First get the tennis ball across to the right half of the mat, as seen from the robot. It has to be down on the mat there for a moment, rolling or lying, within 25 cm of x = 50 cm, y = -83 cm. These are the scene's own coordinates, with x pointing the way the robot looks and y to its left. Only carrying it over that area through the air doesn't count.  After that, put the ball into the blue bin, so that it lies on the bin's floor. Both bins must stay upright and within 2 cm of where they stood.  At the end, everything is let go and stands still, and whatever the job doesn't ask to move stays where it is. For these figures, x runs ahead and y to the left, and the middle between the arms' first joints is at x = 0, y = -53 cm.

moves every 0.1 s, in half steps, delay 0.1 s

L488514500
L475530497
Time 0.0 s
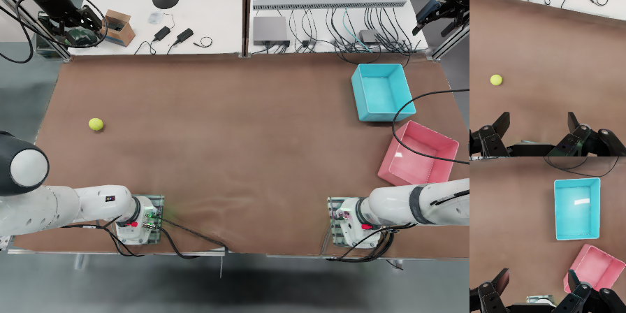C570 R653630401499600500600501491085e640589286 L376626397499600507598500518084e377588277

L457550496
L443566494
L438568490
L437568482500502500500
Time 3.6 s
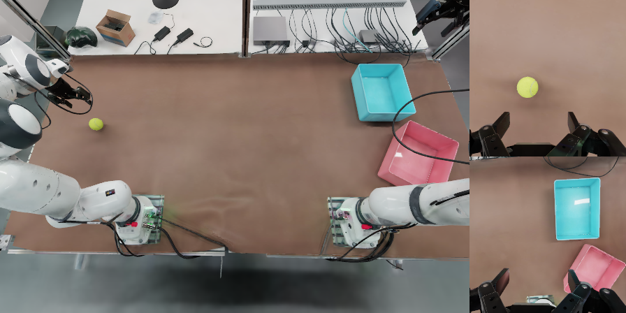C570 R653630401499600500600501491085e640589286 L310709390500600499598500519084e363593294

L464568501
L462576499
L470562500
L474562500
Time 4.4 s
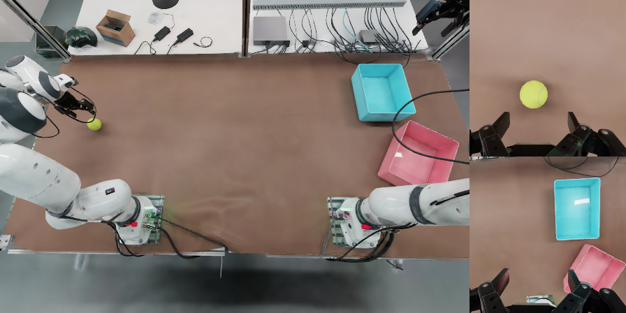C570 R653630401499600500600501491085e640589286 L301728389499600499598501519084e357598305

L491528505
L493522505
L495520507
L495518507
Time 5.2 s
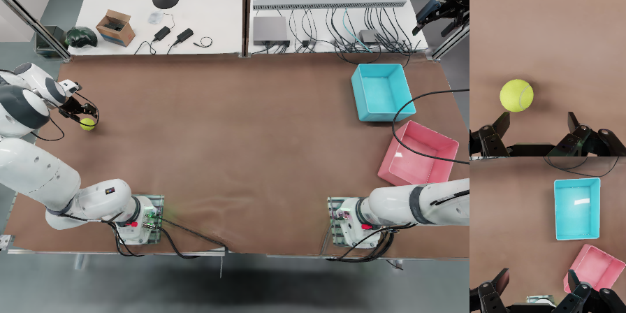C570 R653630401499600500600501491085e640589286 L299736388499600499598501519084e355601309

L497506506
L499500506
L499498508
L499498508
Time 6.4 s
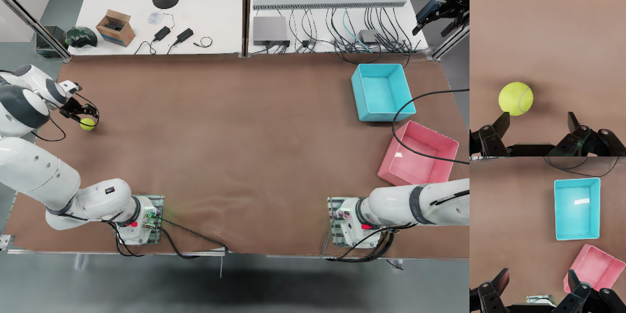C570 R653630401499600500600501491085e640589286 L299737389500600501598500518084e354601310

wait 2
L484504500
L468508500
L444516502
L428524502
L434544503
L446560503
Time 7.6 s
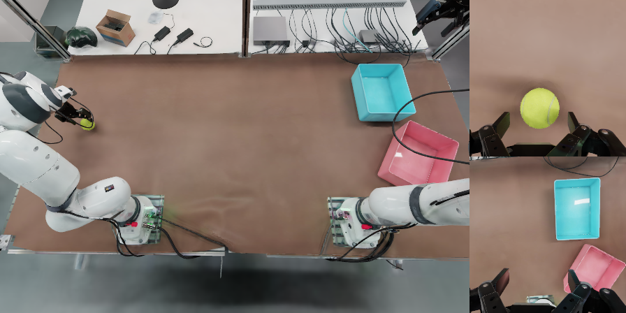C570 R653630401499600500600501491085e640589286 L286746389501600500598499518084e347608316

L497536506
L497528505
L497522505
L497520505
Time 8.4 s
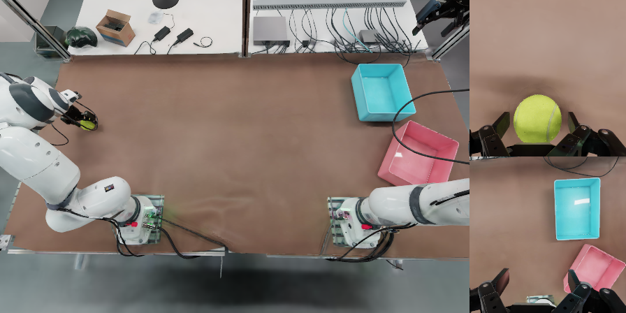C570 R653630401499600500600501491085e640589286 L286754389501600500598499518084e345612320

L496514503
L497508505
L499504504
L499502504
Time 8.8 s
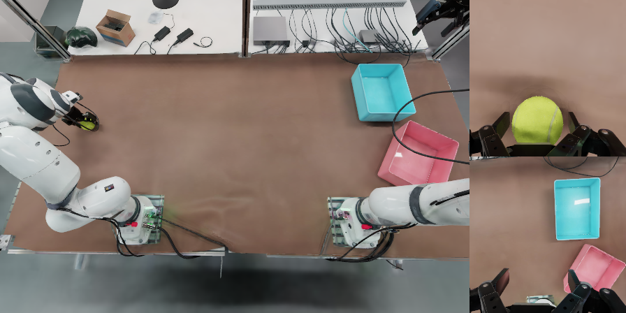C570 R653630401499600500600501491085e640589286 L286755389501600500598499518084e345613321

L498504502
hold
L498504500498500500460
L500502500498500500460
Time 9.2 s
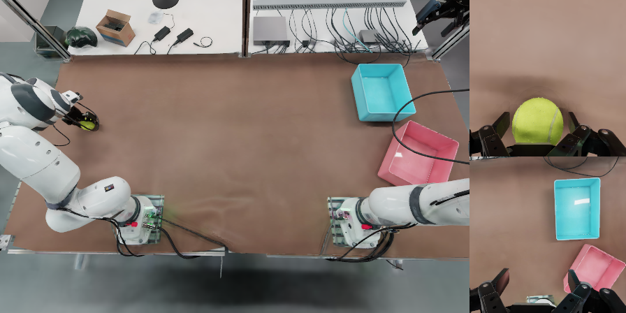C570 R653630401499600500600501491085e640589286 L286756390500600500598499518084e345613321

L500500500498500500460
L500498498498500500460
L502498498498500500460
L502498498498500500460
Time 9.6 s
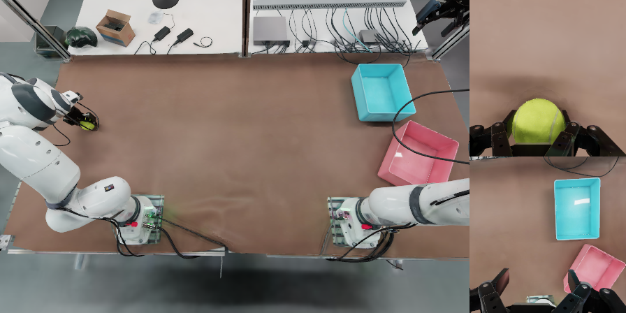C570 R653630401499600500600501491085e640589286 L286756390500600500598500518067e344614321

hold
hold
hold
hold
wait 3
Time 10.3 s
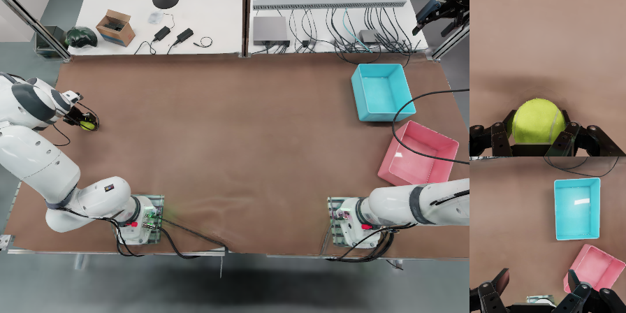C570 R653630401499600500600501491085e640589286 L286756390501600500598499518067e345614321

hold
hold
L498498498
L498498498
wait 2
L504480497
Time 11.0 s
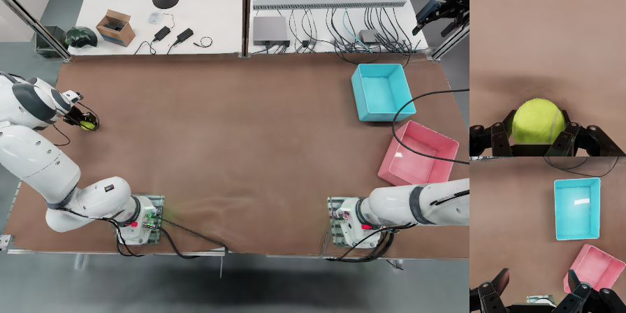C570 R653630401499600500600501491085e640589286 L286756390501600500598500518067e345614321

L508460497
L540432495
L572408492502502500490
L597412487502504500490
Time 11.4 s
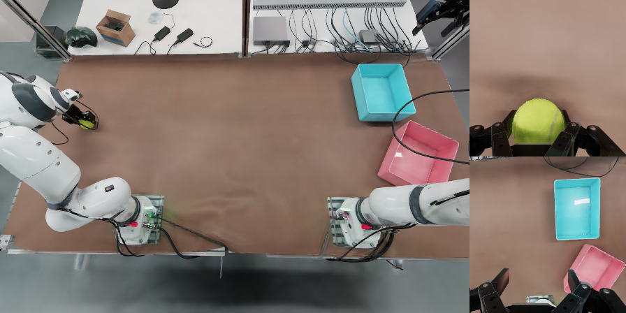C570 R653630401499600500600501491085e640589286 L287752391500600499598500518067e347612320

L612426477502508498490
L615444466502510498490
L588462466502508498490
L586472466502508500490
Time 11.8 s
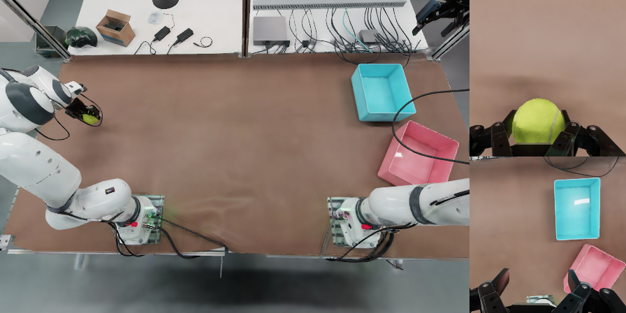C570 R653630401499600500600501491085e640589286 L299743392500600499599500515067e353605315

L589476470504508499490
L601476474504510499490
L586478478506510499490
L588478480506510501490
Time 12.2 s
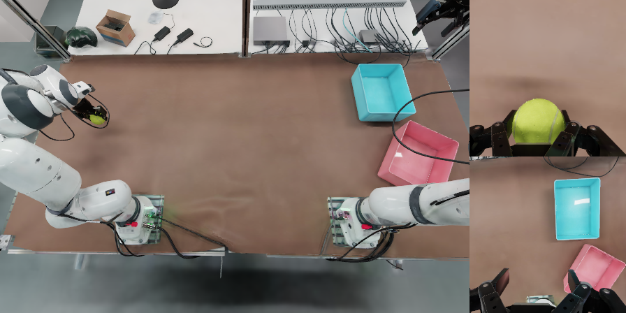C570 R653630401499600500600501491085e640589286 L313740389502600498599499510067e358600309

L588480478508512501490
L598482479508512501490
L582484479508510501490
L584484479506512501490
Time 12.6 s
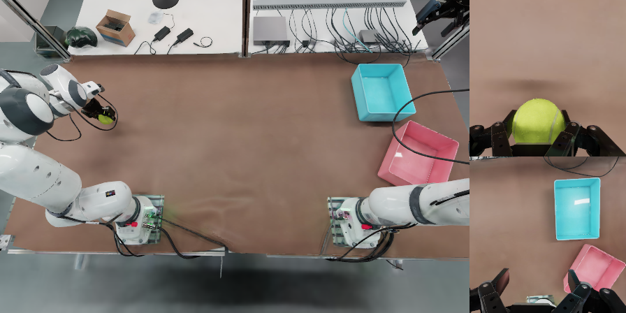C570 R653630401499600500600501491085e640589286 L326738388502600498600498504067e362597306

L586484478506514501490
L596486479508514501490
L580486481508512501490
L582488481508514501490
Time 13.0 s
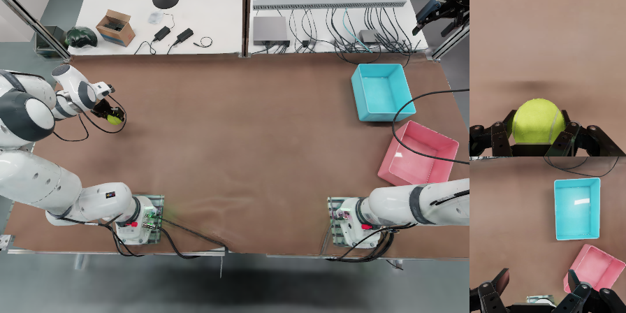C570 R653630401499600500600501491085e640589286 L338737387502600499600498498067e366595302

L584488479508514501490
L592488479508516501490
L578488481508512501490
L580488481508514501490
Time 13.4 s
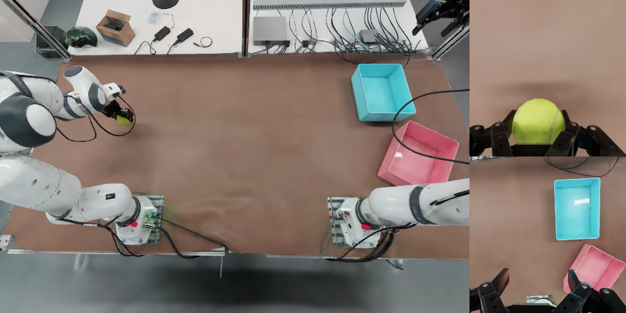C570 R653630401499600500600501491085e640589286 L351737386503600499600497491067e369594300

L582488479508514501490
L590488480508516501490
L576488480508514501490
L578488479508514501490
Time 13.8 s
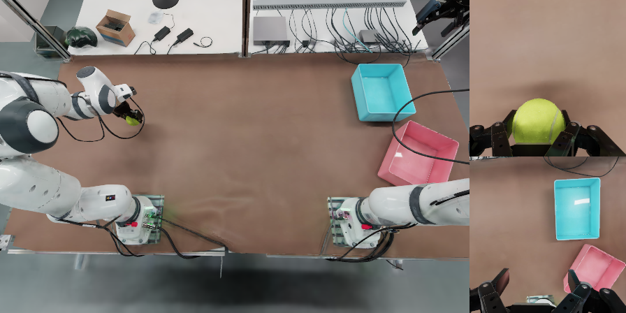C570 R653630401499600500600501491085e640589286 L361737385503600500599497484067e372593298

L580488479508516499490
L588490480508518499490
L574490482508514499490
L576490482510514499490
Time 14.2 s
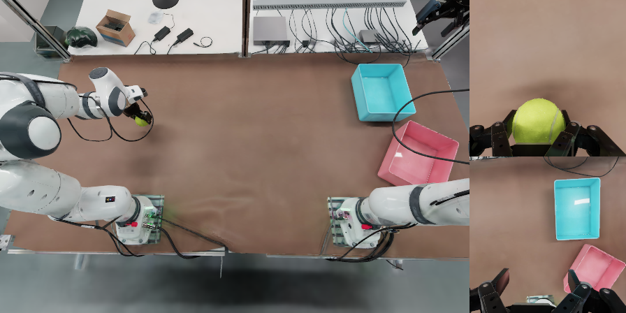C570 R653630401499600500600501491085e640589286 L375737384503600500597497475067e375592296

L580490481510514499490
L590490480510516499490
L574488482508514499490
L576488482508514497490
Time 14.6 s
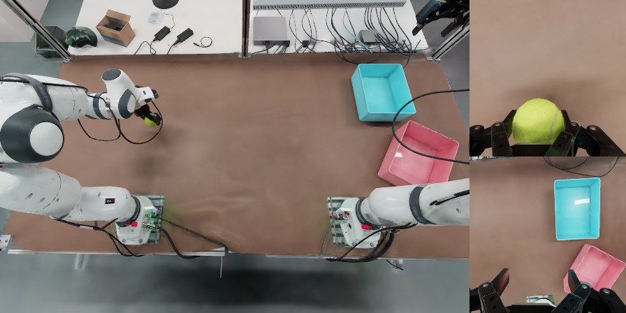C570 R653630401499600500600501491085e640589286 L388737383503600501594497467067e377592296

L578488481508514497490
L586488482508516497490
L575490484508512497490
L577490486508514497490
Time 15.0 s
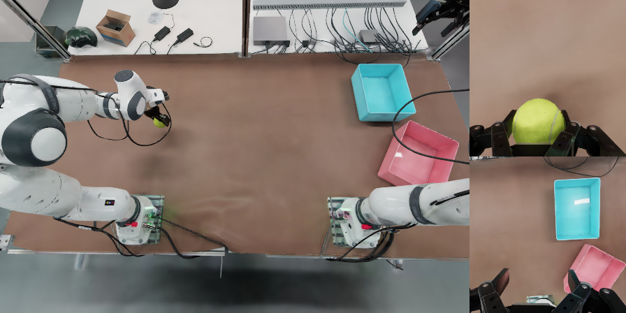C570 R653630401499600500600501491085e640589286 L398737382504600501591497460067e379592295

L579490487508514497490
L589490488508516497490
L574492492508514497490
L578492495508514497490
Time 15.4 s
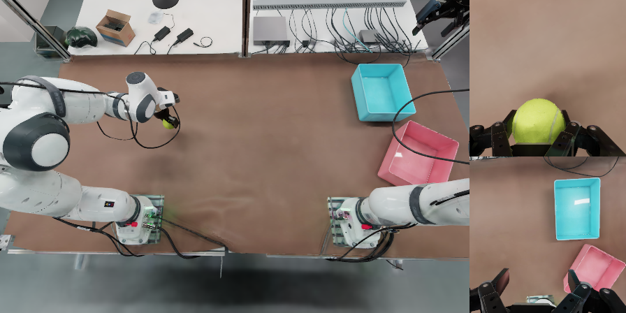C570 R653630401499600500600501491085e640589286 L410737380504600502588497453067e382592295

L580494497508516497490
L591496500506518497490
L577498502506514497490
L581502503506514497490
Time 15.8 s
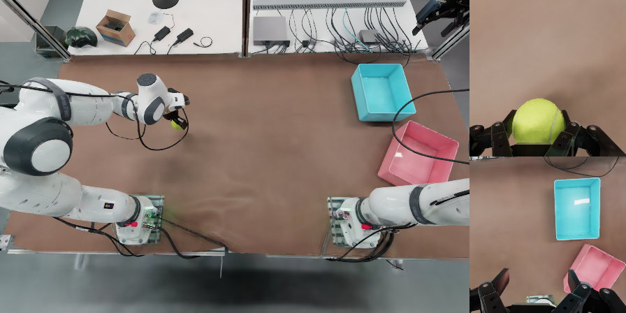C570 R653630401499600500600501491085e640589286 L422735378505600504584498445067e384592294

L585506503504516497490
L595506501504518497490
L581506503503514495490
L585506503503514495490
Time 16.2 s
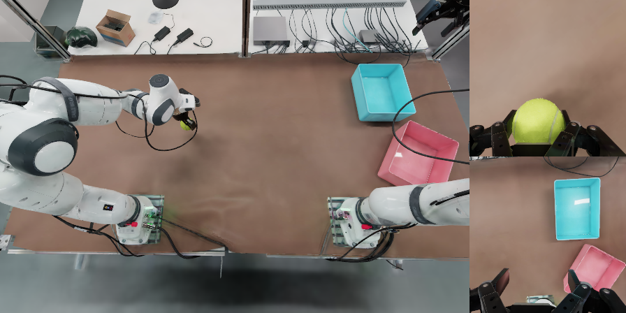C570 R653630401499600500600501491085e640589286 L436735377506600505578498438067e387593296

L587506502504514497490
L597506501504516497490
L583506501501514496490
L587506500501514496490
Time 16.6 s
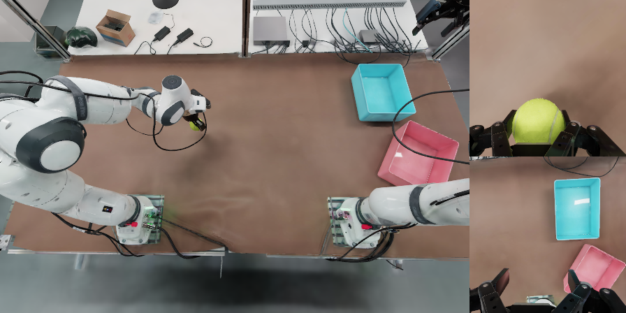C570 R653630401499600500600501491085e640589286 L448735376506600506574499432067e390595299

L587504500502514498490
L597504499502514498490
L582504497500512498490
L586504496500512498490
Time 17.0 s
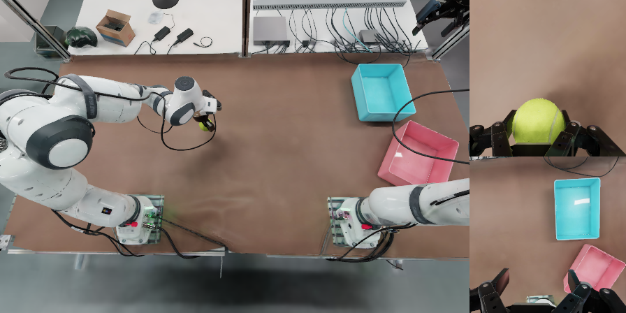C570 R653630401499600500600501491085e640589286 L460735375507600506569500427067e393597302

L589504498500514498490
L598502497500514498490
L584504497499512496490
L588504496499512496490
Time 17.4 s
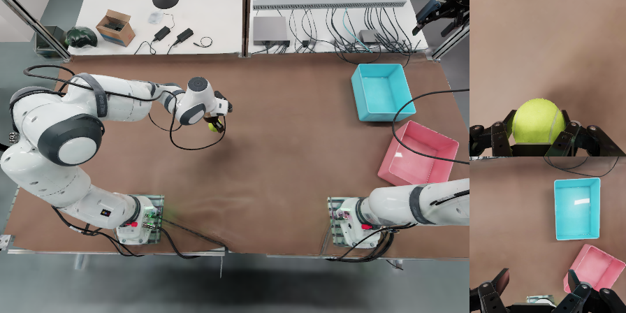C570 R653630401499600500600501491085e640589286 L472735374508599506564500423067e397599306

L591506498500512498490
L598504497500512498490
L586504496500510498490
L590506496499510496490
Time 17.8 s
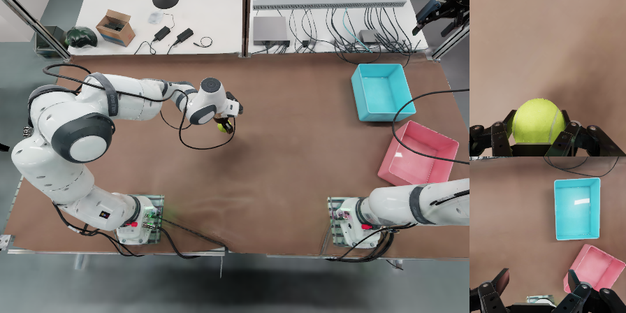C570 R653630401499600500600501491085e640589286 L484736373508599506559500419067e402603309

L594506497499510496490
L602506496499510496490
L587506498500508498490
L590508496500508498490
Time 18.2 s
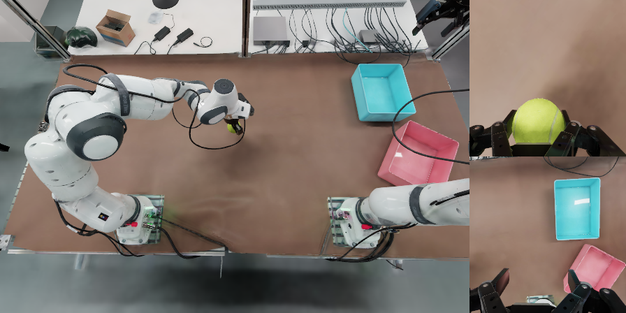C570 R653630401499600500600501491085e640589286 L496736372509599507555500416067e407607312

L594510497500508498490
L603512498500508498490
L587510498497506496490
L591516500
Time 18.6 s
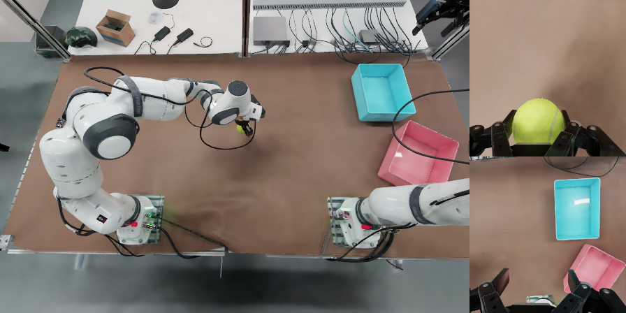C570 R653630401499600500600501491085e640589286 L506737371509599507552501415067e412611314

L593518501
L601520502
L587518500
L591524500
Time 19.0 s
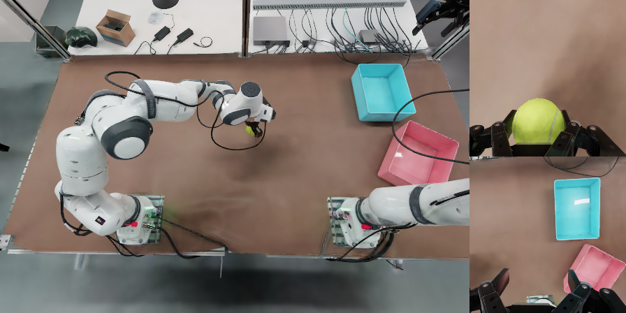C570 R653630401499600500600501491085e640589286 L520739370510599506551500414067e419619316

L593530500
L599534501
L585528503
L577536504
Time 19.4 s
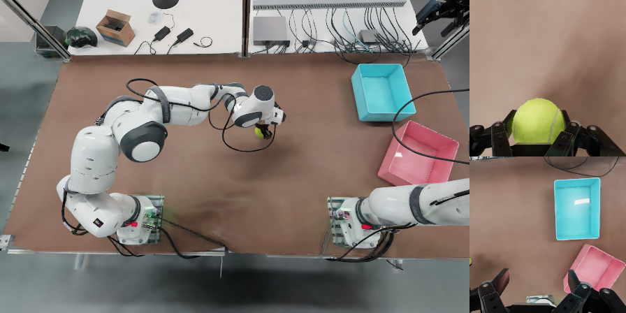C570 R653630401499600500600501491085e640589286 L531743369509599506551500414067e427627317

L565538505
L557538506
L549534505
L543528504
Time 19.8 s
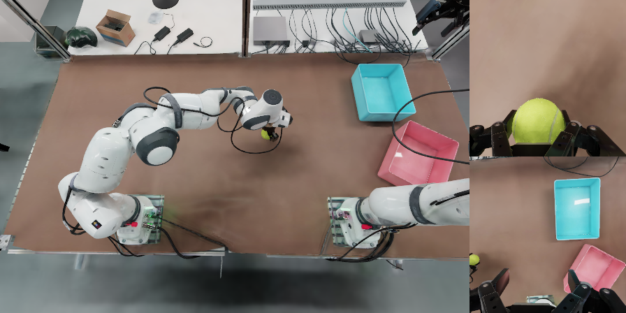C570 R653630401499600500600501491085e640589286 L539749369509599506550500414067e433636318

L535524505
L527518504
L521516503
L519516504
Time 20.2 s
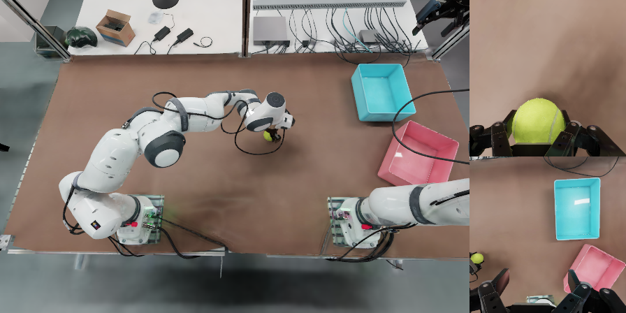C570 R653630401499600500600501491085e640589286 L542752369510599506551500414067e435641318

L518516502
L518518502
L516512502
L516508502
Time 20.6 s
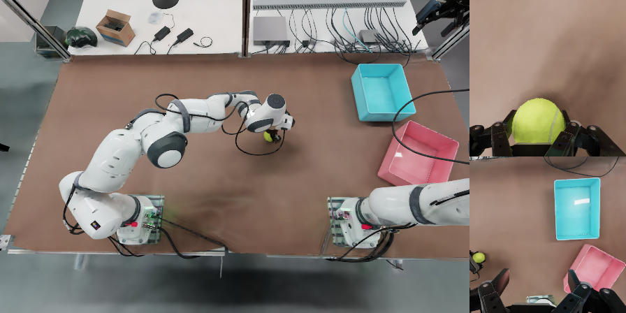C570 R653630401499600500600501491085e640589286 L543755369509599506551500414067e436643318

L514502502
L514500502
L514500500
L514500500
L512500500
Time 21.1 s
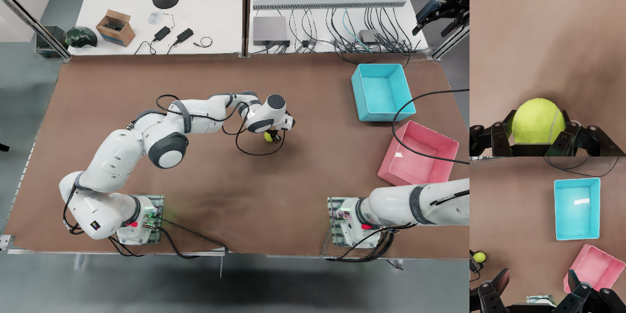C570 R653630401499600500600501491085e640589286 L543756369509599506551500414067e436645318

L510500499
L508500499
L506500497
hold
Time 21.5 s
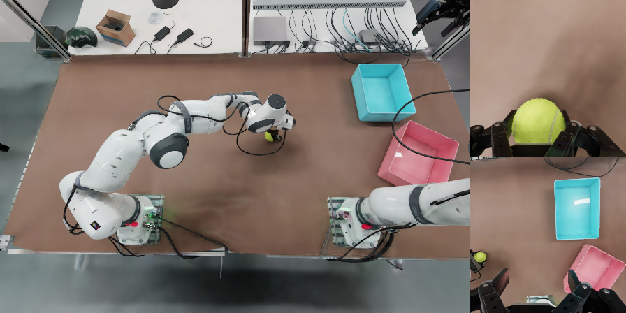C570 R653630401499600500600501491085e640589286 L544756369510599506551500414067e437645318

hold
hold
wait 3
R485512496 L498500502500500500518
R471522492 L498500502500500500518
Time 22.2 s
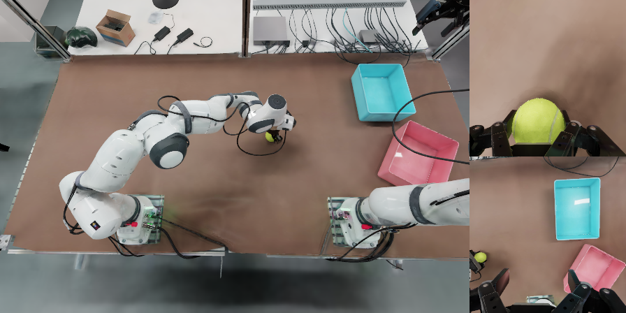C570 R653630401499600500600501491085e640589286 L545756369511599506551499414067e437646318

R449540485 L498500500500500500518
R430552477 L498500500500500500513
R427552470
R424552462 L496488499
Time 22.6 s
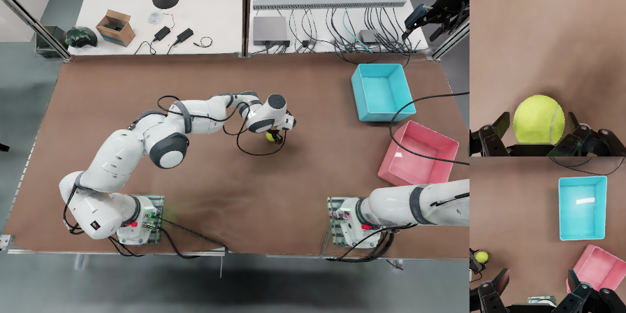C570 R647636401499600499600501492085e639589285 L545756369511599506551499414084e437646318

R426552460 L496478499
R426556458 L494466497
R445542463 L492466497
R443544463 L487448496
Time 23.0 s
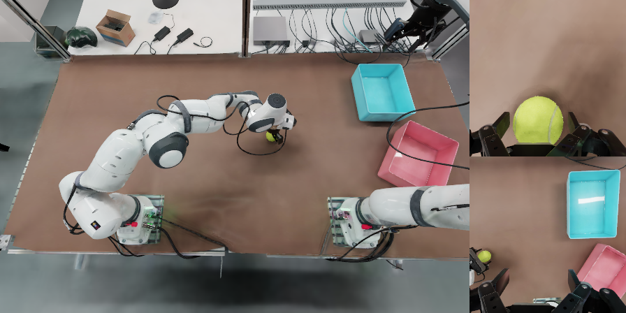C570 R636644398500600499600500493085e637588280 L546754369512599505551499414084e436645318

R439546466 L481432493
R429552465 L474418489
R441540468 L470430486499500506500
R439542466 L455426478499500506500
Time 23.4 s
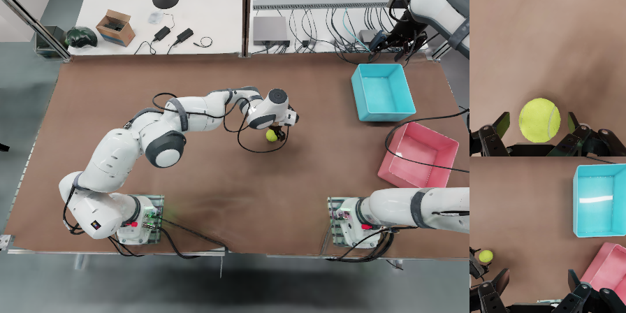C570 R628651395501600499600499493085e636588276 L547746370514599507551499414084e435642318

R435544466 L444426471499500506500
R426550464 L431418467497500506500
R441538468 L435432468497500508500
R439540466 L422438462497500508500
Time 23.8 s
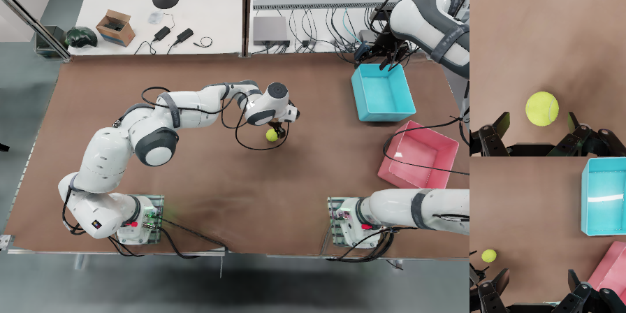C570 R620658393501600499600499493085e635588274 L545738370514599507550499414084e432635317

R437542466 L411442458495498507500
R429548465 L400444451495498507500
R443538469 L411454458495498505500
R441540468 L405458456494498503500
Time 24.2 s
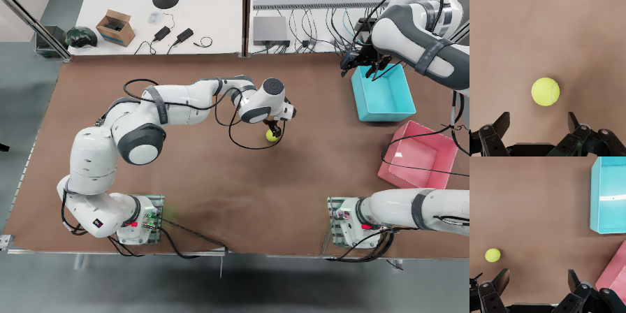C570 R609666390501600499600499493085e634588273 L537728367512599508550501413084e426624315

R439542468 L401462455
R429548465 L392462450
R443536469 L408468458
R441538470 L401470457
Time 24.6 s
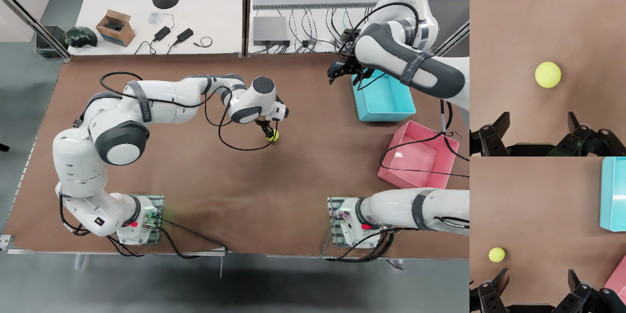C570 R600673387501600499600499493085e633588272 L527723363511599507550500413084e419614311

R437542470 L397470455
R429550469 L389472453
R442542474 L404476459
R440546476 L400474459
